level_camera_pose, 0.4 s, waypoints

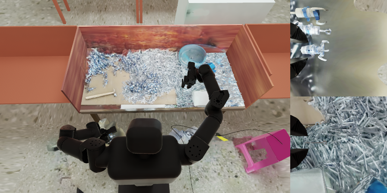R 340 1131 749, 2 98 19, 99 1 -14, 24. L -301 1522 412, 20 98 -1, 40 -9 -91, 30. Camera 1251, 1 87 50, 100 -1 0
R585783437502598519599501486024 L425880353520598499540491409030

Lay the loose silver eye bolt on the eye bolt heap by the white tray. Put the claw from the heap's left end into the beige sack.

L424875353520598499540491409030
